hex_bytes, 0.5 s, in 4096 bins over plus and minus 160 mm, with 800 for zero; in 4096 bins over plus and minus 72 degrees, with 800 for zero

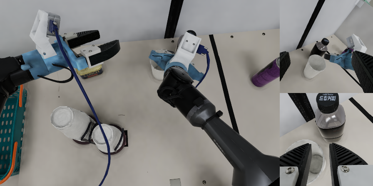R 119 570 318, 18 70 69, 91 15 -39, 27. L -90 416 282, 81 25 53, 58 -51 -64, 95. Camera 720, -1 95 32, 100 1 0

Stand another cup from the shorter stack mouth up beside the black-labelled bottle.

81074657485E7C174A27C8038057F97FF7FC44100F
